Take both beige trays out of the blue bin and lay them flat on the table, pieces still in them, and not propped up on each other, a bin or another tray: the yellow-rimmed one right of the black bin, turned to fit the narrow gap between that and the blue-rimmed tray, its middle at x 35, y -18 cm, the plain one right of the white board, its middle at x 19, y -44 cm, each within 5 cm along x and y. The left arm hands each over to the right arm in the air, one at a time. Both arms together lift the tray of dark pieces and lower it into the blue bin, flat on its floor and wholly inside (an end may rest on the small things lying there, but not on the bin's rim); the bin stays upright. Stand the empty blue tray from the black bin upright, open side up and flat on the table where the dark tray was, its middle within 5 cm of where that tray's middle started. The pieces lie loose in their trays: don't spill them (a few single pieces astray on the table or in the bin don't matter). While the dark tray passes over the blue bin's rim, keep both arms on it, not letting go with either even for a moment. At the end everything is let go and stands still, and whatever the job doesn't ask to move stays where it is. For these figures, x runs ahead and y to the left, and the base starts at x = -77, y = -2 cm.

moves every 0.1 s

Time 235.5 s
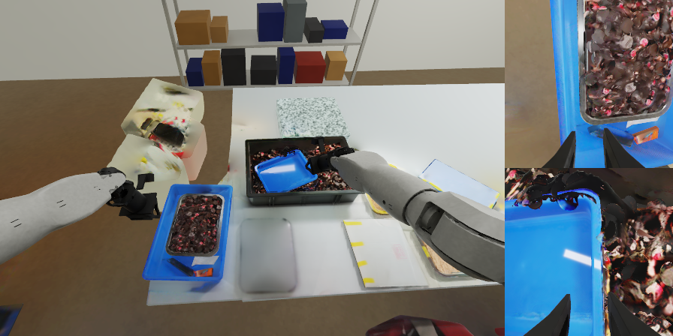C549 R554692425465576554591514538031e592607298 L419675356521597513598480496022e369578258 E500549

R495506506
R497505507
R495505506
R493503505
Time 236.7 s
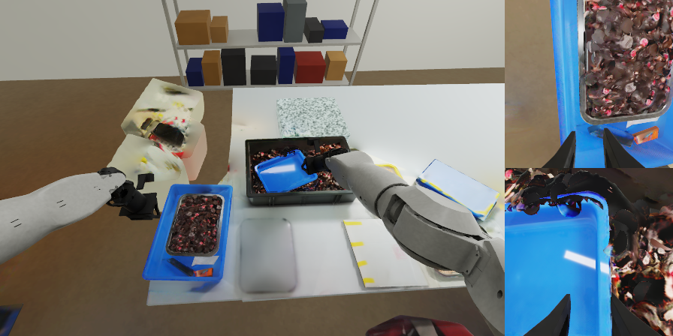C549 R552696429465576554591514538031e577606302 L419675356521597513598480496022e369578258 E500549

hold
hold
hold
R502499502500500500469
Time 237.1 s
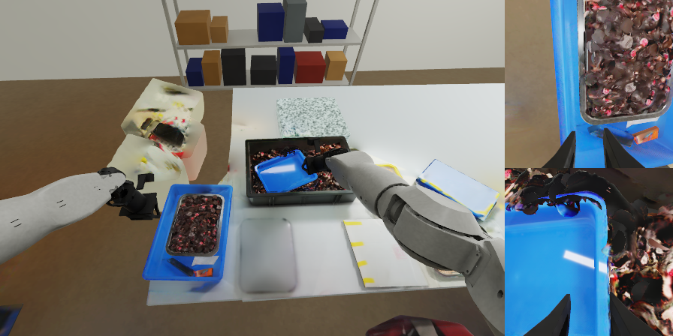C549 R552696429465576555591514539024e577605302 L419675356521597513598480496022e369578258 E500549

R505500502500500500469
R503499502500500500484
R499500501500500500490
R497501500500499500490
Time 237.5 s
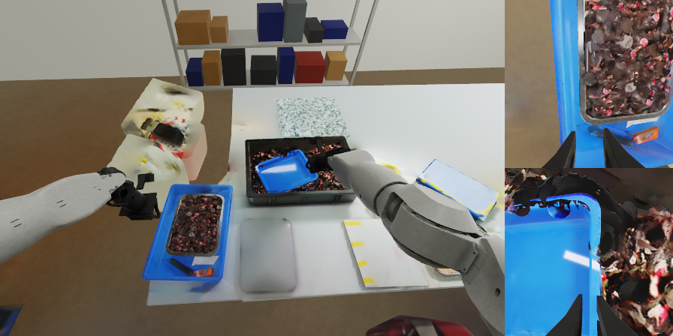C549 R554695429466576555591514538011e576605302 L419675356521597513598480496022e369578258 E500549

R496501500500499500490
R497493500
R497487500
R502474499
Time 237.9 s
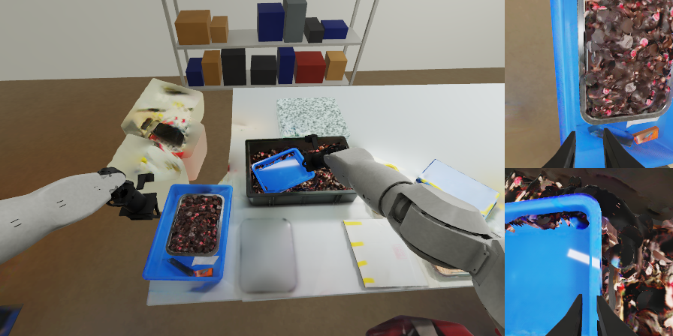C549 R550691429465577554591512541011e582605302 L419675356521597513598480496022e369578258 E500549

R507480499
R510474500
R507466496499502501490
R497455492499500504490
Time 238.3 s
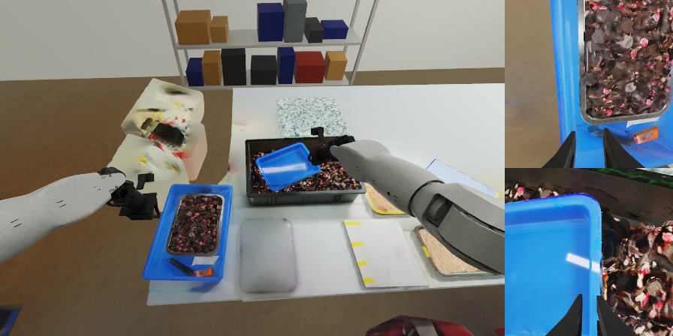C549 R554683428468578553592512538011e596603300 L419675356521597513598480496022e369578258 E500549

R504465483499502504490
R512480472497504503490
R513492472496503503490e533510477
R512504467495503503490e528513475
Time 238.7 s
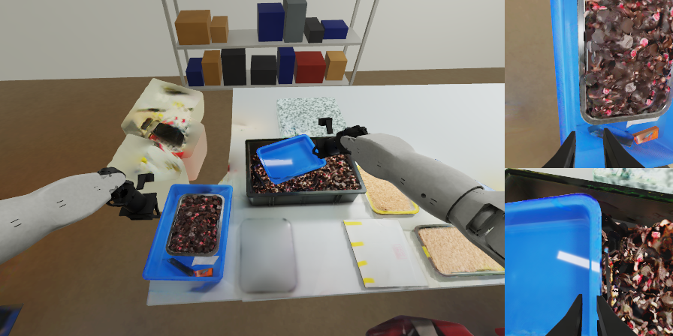C549 R557668421467577554593516534011e613603292 L419675356521597513598480496022e369578258 E500549

R510507462495504503490
R505502459495503504490
R507501475497502502490
R510503476498503501490
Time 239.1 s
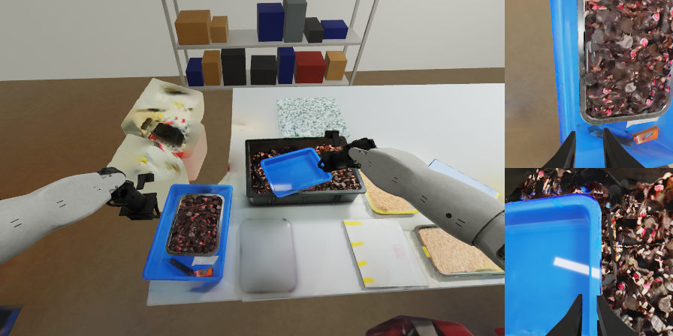C549 R559670407467580550593520530011e622606283 L419675356521597513598480496022e369578258 E500549

R510499472499505502490
R507500464499504504490
R507508473498502502490e521497483
R510511473498502501490e521496483
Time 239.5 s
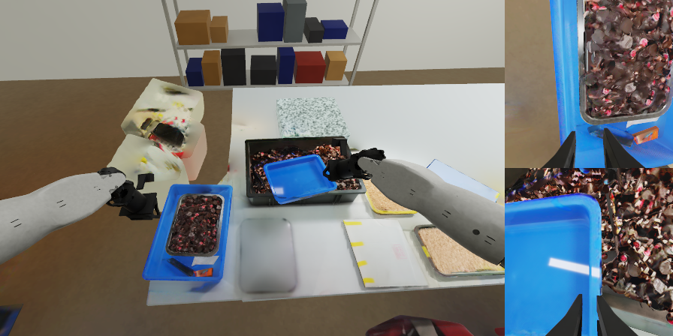C549 R561669396467579551594523525011e630608275 L419675356521597513598480496022e369578258 E500549

R513502473500504500490
R511496469502504502490
R508502477
R509507475499503501490
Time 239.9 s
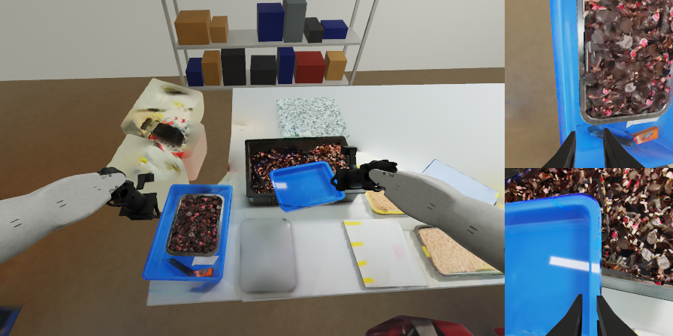C549 R567669386471579554596521520011e639606266 L419675356521597513598480496022e369578258 E500549

R510507469499504501490
R508505462499504501490
R509506474499503501490
R510505477499503501490
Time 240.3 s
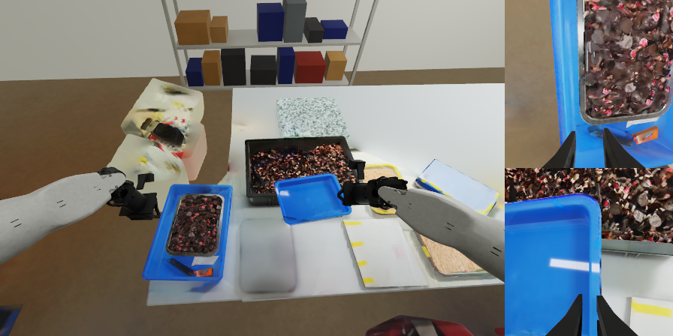C549 R570671374474580554596522515011e646605257 L419675356521597513598480496022e369578258 E500549

R509504471500503501490
R508502465500504501490
R509504476499503501490
R510509475499503501490
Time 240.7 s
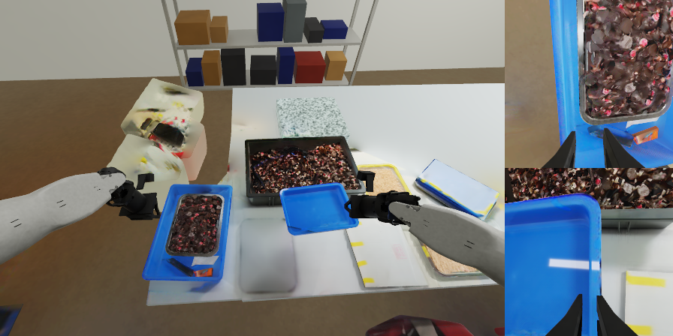C549 R573672363476580555597522511011e651602249 L419675356521597513598480496022e369578258 E500549

R509507471500503501490
R509506465499503501490
R512515465499503501490e511497473
R512524469499503500490e507501475
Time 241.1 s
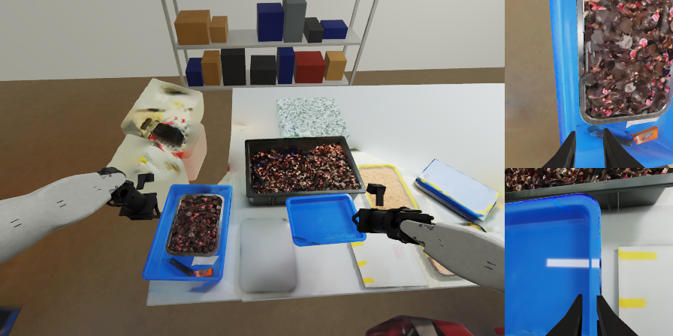C549 R578673352478579557597522506011e656600241 L419675356521597513598480496022e369578258 E500549

R509527471
R505532475
R504534482
R504529488
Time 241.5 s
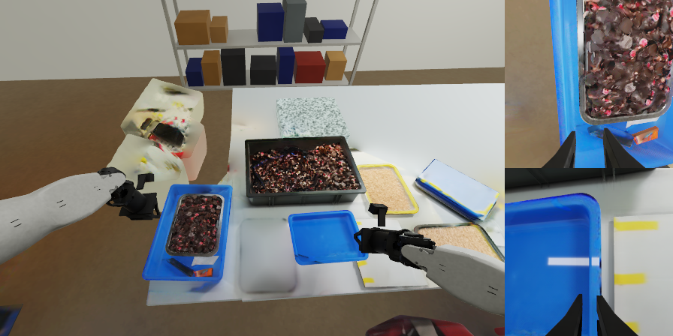C549 R580685343478580556597522506011e657601236 L419675356521597513598480496022e369578258 E500549

R503527494
R500525498
R497522498
R497518499
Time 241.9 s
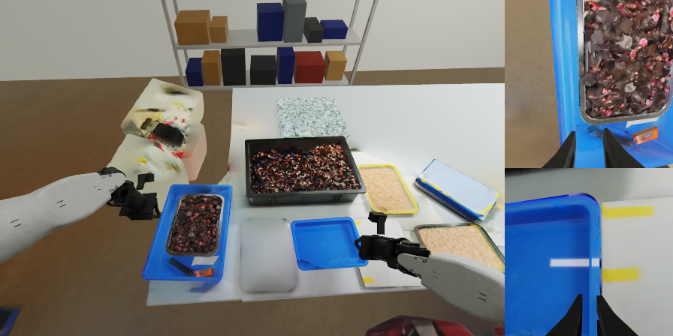C549 R582693342479580556598521505011e655604235 L419675356521597513598480496022e369578258 E500549

R497515500
R498514500
R498512500e494510496
R498510500e495510496
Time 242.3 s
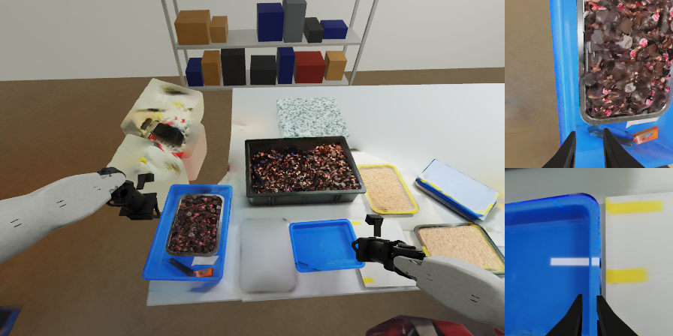C549 R581697342479580556597522506011e653606235 L419675356521597513598480496022e369578258 E500549

R497510498
R497509498
R498509500
R498509500
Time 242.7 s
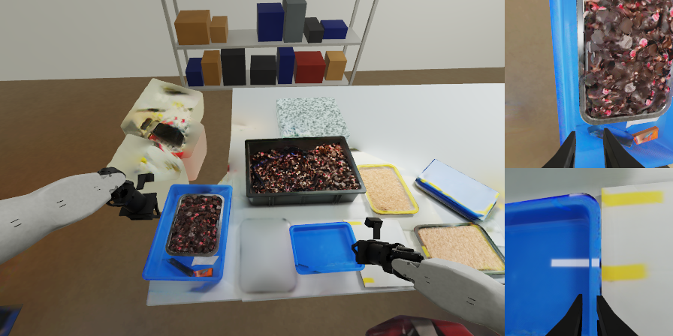C549 R581700342479580556598521505011e652608234 L419675356521597513598480496022e369578258 E500549

R498506500
R498503500
R498502501
R498502500
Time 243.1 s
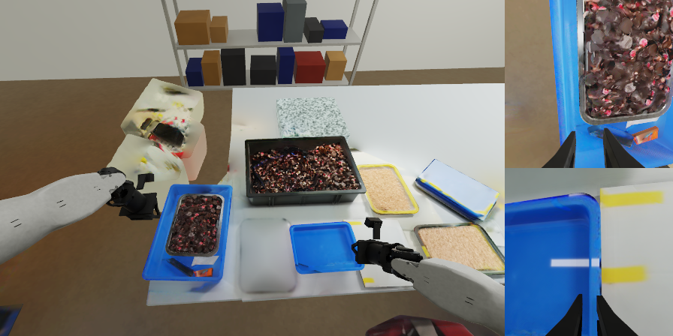C549 R581701342479580556597522505011e652608235 L419675356521597513598480496022e369578258 E500549

R499502500
hold
hold
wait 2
R500501500500501500514
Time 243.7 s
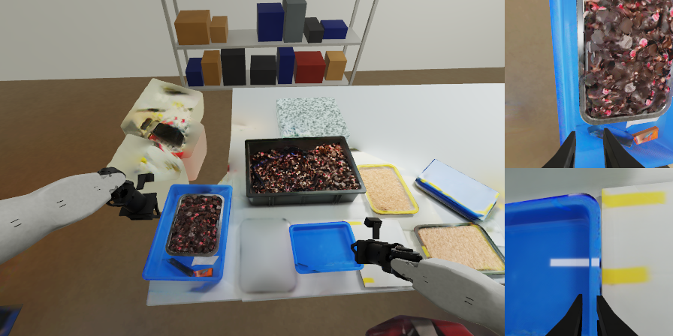C549 R581701342479580556597522505011e652609235 L419675356521597513598480496022e369578258 E500549

hold
R500501499500500500496
R501502499500500500489
R501501499500500500495
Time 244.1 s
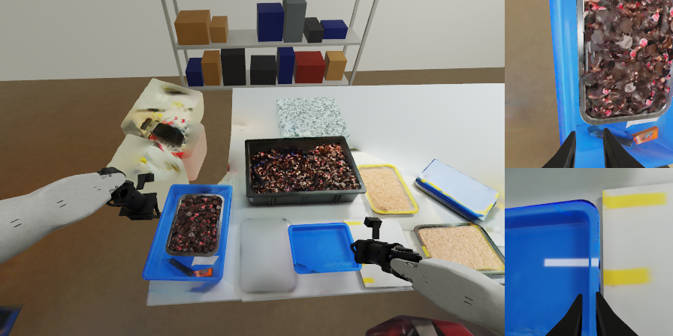C549 R581701343479580557597523505011e652609235 L419675356521597513598480496022e369578258 E500549

hold
hold
hold
R500501500500500500518
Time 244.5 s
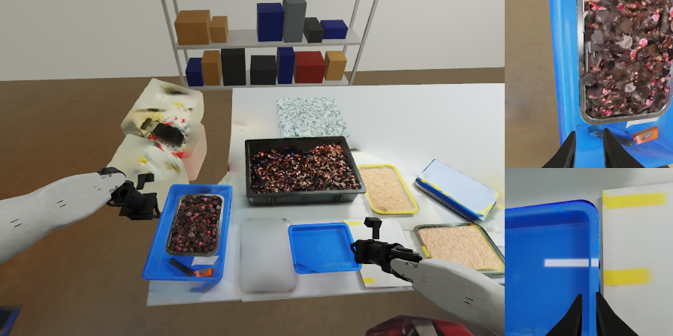C549 R581701343478579557597523505015e652609235 L419675356521597513598480496022e369578258 E500549

R500501500500500500518
R500500500500500500510
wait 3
R500499500
R501498499
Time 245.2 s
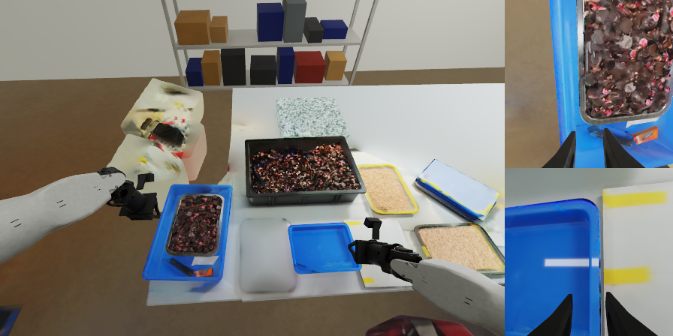C549 R581701342478579557597523505027e652609234 L419675356521597513598480496022e369578258 E500549

R503490493
R505482487
R509471484
R511462485
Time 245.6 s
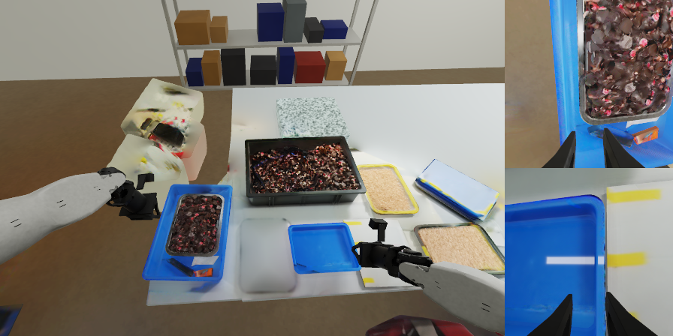C549 R581692337478580556597523506027e656603232 L419675356521597513598480496022e369578258 E500549

R509455489
R507453491
R505464494
R504475496
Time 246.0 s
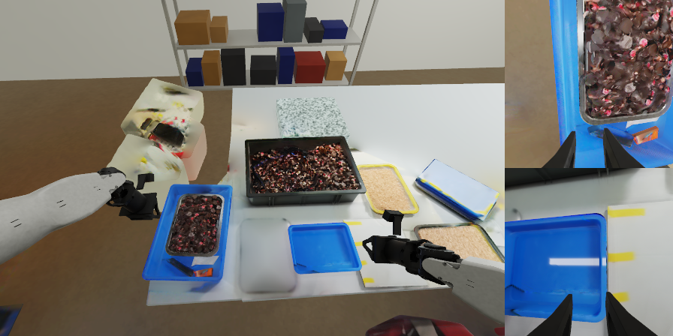C549 R583675334477579557597524506027e663592229 L419675356521597513598480496022e369578258 E500549

R503489498e503496495
R502497500e500502497
R500503498
R499504496
